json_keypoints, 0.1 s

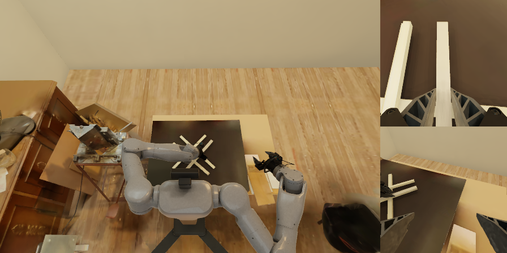R 248 -407 315, 76 30 -58, 36 -93 -1, 78. L 356 -92 86, 39 -34 -86, -65 -76 0, 18. Camera -155 -25 1392, 48 1 -88, 0 -100 -1
{"right": {"points": [157.2, -443.3, 384.4, 230.3, -361.5, 315.1, 266.1, -453.1, 314.5]}, "left": {"points": [309.8, -51.4, 189.1, 344.1, -106.1, 86.1, 368.9, -77.5, 86.2]}}

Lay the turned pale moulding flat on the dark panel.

{"left": {"points": [309.3, -50.6, 194.8, 349.5, -98.4, 91.8, 362.6, -83.3, 91.8]}}
